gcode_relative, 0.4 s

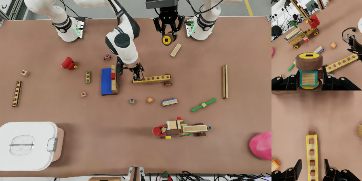R 411 30 103, -2 20 -98, -100 -1 2, 51. L 366 172 394, 59 11 -80, -37 -84 -39, 43. Camera 830 28 933, -35 -2 -94, 0 100 -2

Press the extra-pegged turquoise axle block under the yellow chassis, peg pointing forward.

T1 G91 G1 X-0.3 Y1.1 Z-10.2 A-0.2 B0.0 C0.0 S52.2
T2 G91 G1 X0.0 Y0.0 Z0.0 A0.0 B0.0 C0.0 S2.6
